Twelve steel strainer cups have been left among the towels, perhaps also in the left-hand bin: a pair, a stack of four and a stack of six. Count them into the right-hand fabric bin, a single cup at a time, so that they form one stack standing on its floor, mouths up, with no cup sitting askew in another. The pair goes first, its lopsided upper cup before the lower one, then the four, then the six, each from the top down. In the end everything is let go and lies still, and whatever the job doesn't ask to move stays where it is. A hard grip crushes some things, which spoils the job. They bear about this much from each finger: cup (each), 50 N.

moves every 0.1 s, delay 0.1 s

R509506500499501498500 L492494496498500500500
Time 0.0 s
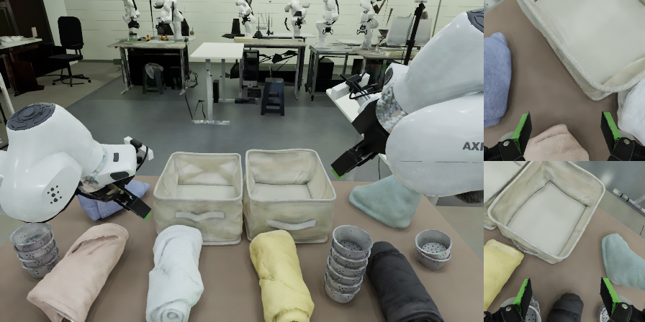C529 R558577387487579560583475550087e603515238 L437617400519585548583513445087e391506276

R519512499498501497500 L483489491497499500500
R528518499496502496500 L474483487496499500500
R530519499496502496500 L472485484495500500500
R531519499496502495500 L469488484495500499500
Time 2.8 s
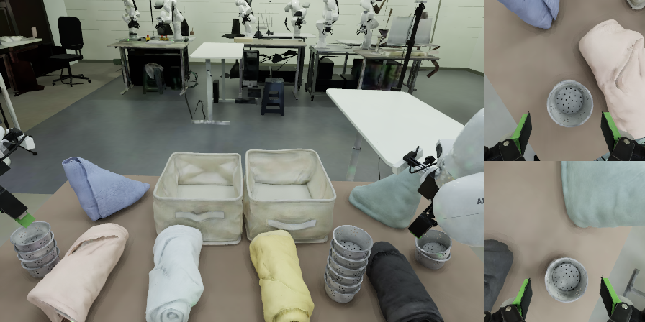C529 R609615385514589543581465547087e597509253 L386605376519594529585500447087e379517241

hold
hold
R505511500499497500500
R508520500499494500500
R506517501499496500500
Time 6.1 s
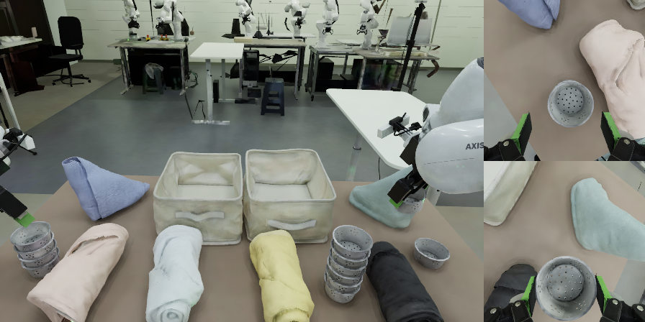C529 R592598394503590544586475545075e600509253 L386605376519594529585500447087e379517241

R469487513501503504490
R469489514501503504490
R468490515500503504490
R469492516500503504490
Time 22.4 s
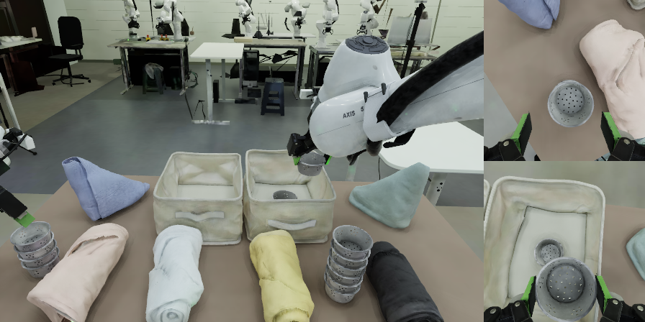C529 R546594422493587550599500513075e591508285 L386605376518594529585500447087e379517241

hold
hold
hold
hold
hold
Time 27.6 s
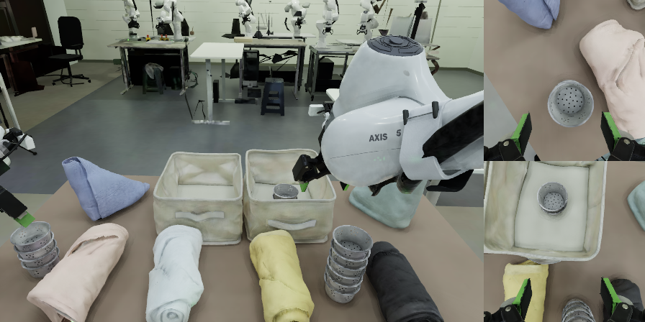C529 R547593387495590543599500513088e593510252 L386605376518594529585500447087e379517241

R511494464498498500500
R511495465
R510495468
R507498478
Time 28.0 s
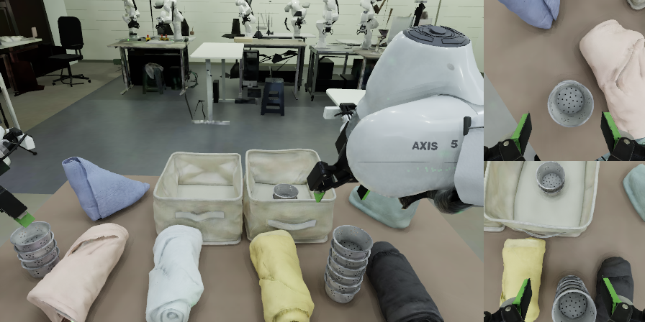C529 R551590374494591542599500514088e597515238 L386605376518594529585500447087e379517241

R505501482
R505502484
R505502483
R505501484
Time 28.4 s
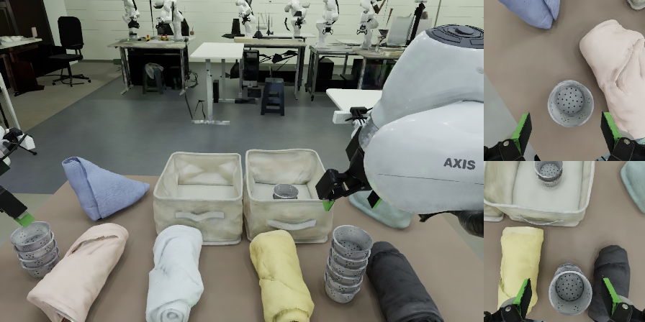C529 R553590367494591542599500514088e600519231 L386605376518594529585500447087e379517241

R504502488
R503502493
R501503494
R501505493
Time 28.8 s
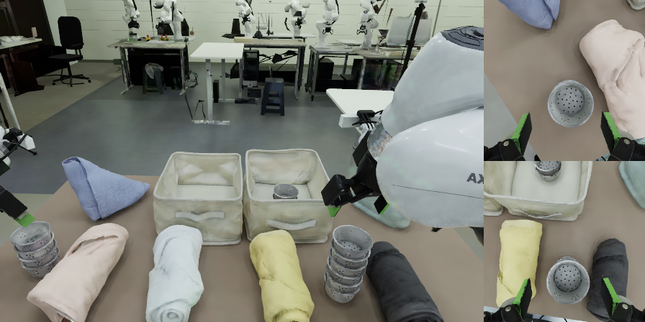C529 R554590365494591542599500514088e602521227 L386605376518594529585500447087e379517241

R502506492
R503506492
R502505495
R501503497
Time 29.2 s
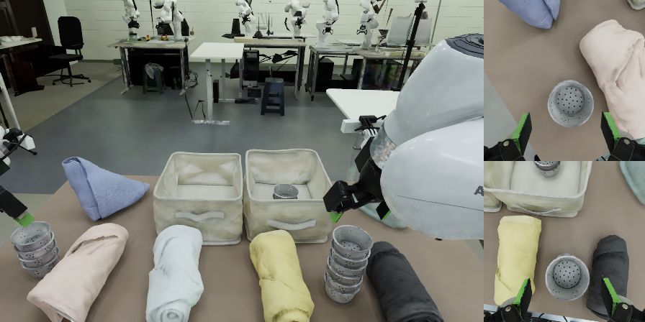C529 R555592362494591542599500514088e602522225 L386605376518594529585500447087e379517241

hold
hold
hold
hold
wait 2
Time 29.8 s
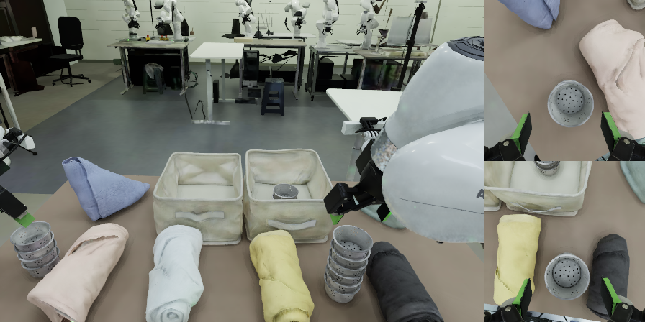C529 R555592362494591542599500514088e602523225 L386605376518594529585500447087e379517241

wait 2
L504510501
L507518503
L507517503
L504513503
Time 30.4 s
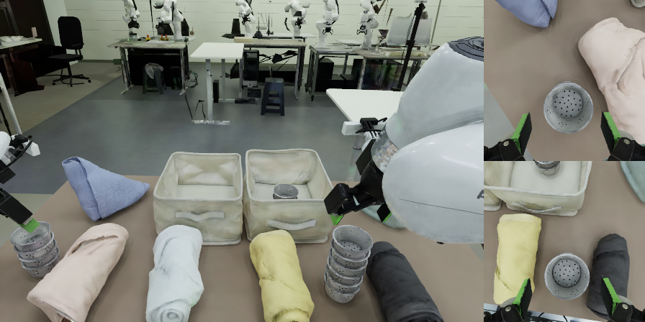C529 R555592362494591542599500514088e602523225 L388610377518594529585500447087e379516243

L501510501
L501513501
L501508501
L501505501
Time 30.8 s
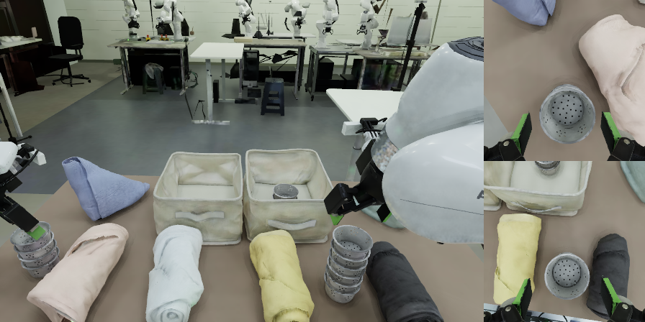C529 R555592362494591542599500514088e602523225 L389614377518594529585500447087e379515246

L501505500
L501508500
L501508501
L500507501
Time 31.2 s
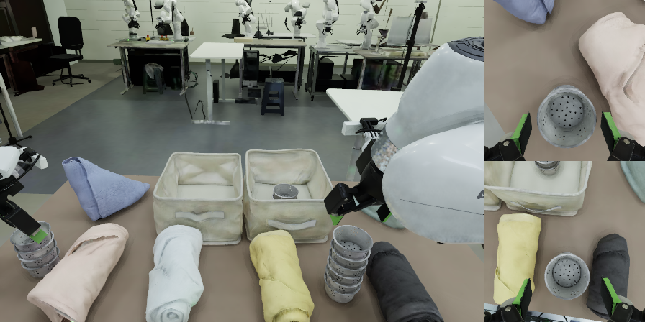C529 R555592362494591542599500514088e602523225 L389616377518594529585500447087e379514247

L500504501500500500460
L500502500500500500460
L501501500500500500460
L501501500500500500460
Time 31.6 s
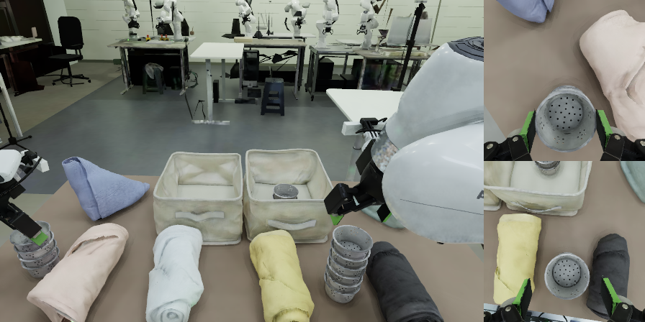C529 R555592362494591542599500514088e602523225 L389617377518594529585500447075e379514248

L501501500500500500460
L501501500500500500460
L500489500
L500477500
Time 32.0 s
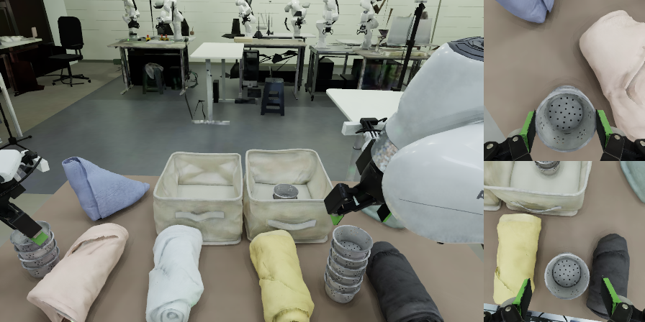C529 R555592362494591542599500514088e602523225 L389617377518594529585500447075e379514247

L514465505
L528465509499501500490
L537477513
L533486514499501500490
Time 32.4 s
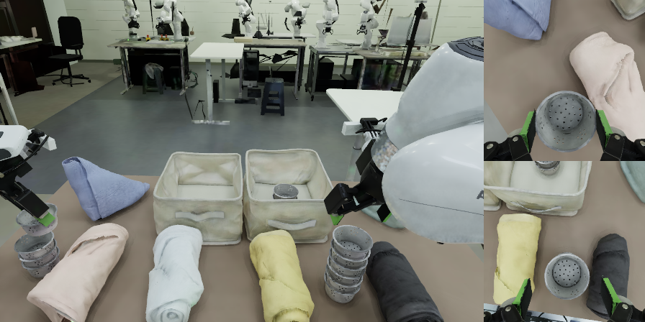C529 R555592362494591542599500514088e602523225 L399604380519594529584500446075e379514247

L529492513
L531490512500501499490
L532491512
L531492513500501499490
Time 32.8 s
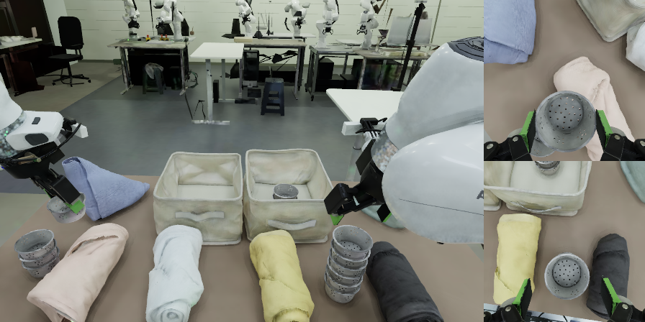C529 R555592362494591542599500514088e602523225 L410601385519594528583499445075e380512253

L532493514
L533493513500501500490
L532493513499502500490
L532493513
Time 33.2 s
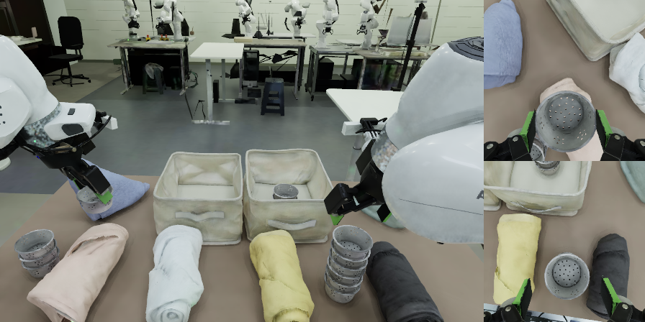C529 R555592362494591542599500514088e602523225 L426599390520594528582499443075e383509262

L531494514
L532494513500501500490
L533494513
L532494513
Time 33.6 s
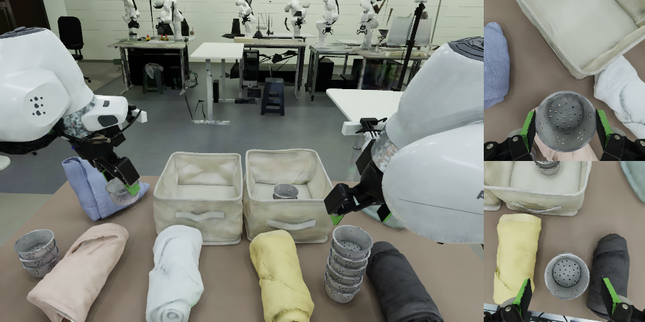C529 R555592362494591542599500514088e602523225 L440597395521594527581498442075e387507270

L532494514500501499490
L532494514
L532495514500501499490
L533495513
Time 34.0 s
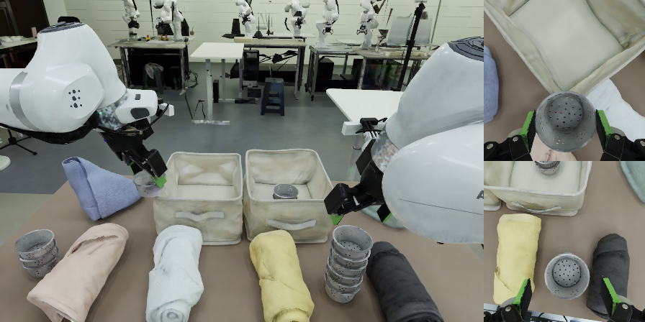C529 R555592362494591542599500514088e602523225 L452595400522594527580498441075e391506278

L532495514499501500490
L531494514
L532495514500501500490
L532495514
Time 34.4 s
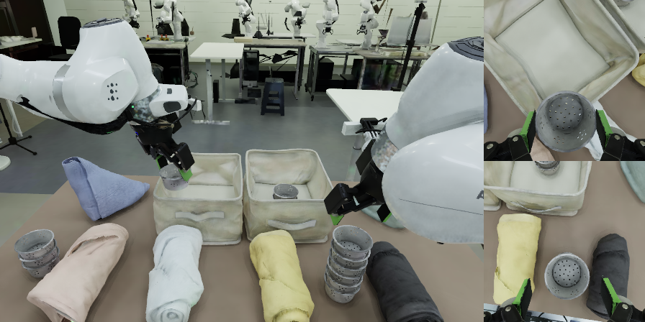C529 R555592362494591542599500514088e602523225 L467594406523594526579497439075e398506288

L532496514500501500490
L531495515
L531495514499501500490
L531495514500502500490
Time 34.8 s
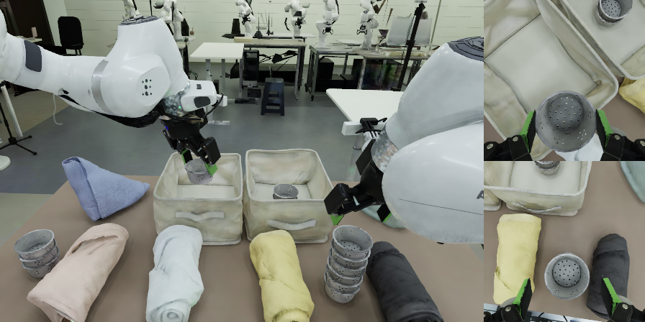C529 R555592362494591542599500514088e602523225 L481593411524594525578496438075e404508297

L532495515
L532496515
L532496514500501501490
L531496514
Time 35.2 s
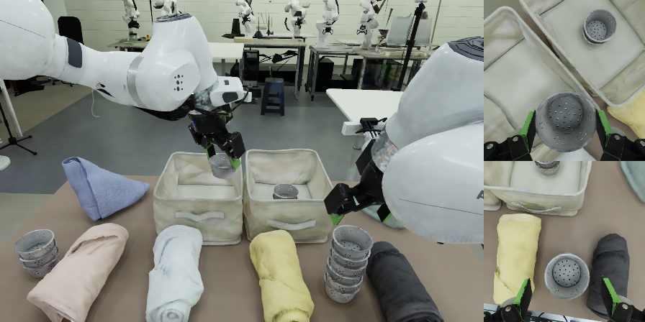C529 R555592362494591542599500514088e602523225 L495592416525594525577496436075e411512305

L531497515499501500490
L531498515
L532500515
L531500514500501500490
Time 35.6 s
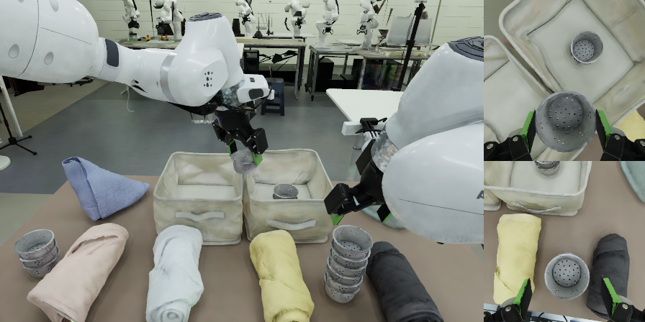C529 R555592362494591542599500514088e602523225 L509592422526594523576495435075e418517314

L518499509
L513500509
L513500508
L518502508501501501490
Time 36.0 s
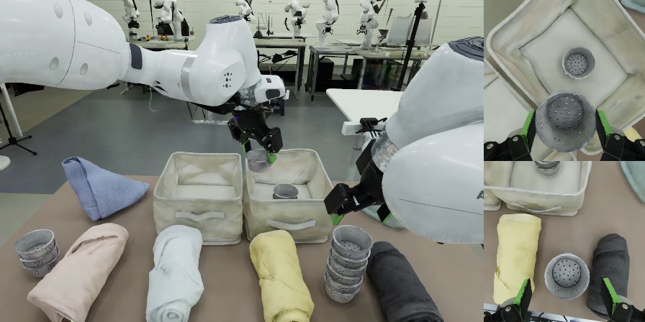C529 R555592362494591542599500514088e602523225 L517593425526594523575495435075e423522319

L513502507
L507500506
L505499505
L506501504
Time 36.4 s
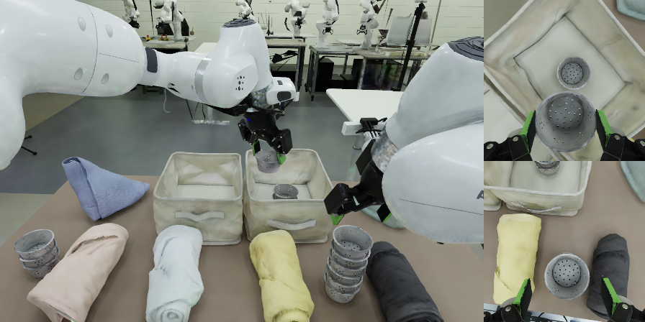C529 R555592362494591542599500514088e602523225 L521595427526594523575496434075e426526322

L507501504
L505500504
L504500504
L505501504500500500490
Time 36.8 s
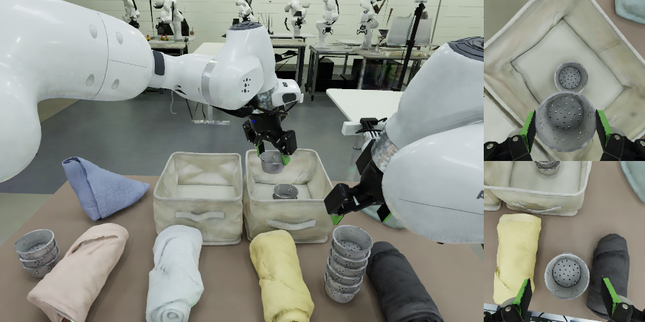C529 R555592362494591542599500514088e602523225 L524596428526594523575495434075e428528324

L503499503
L500498502
L498497501
L498497501
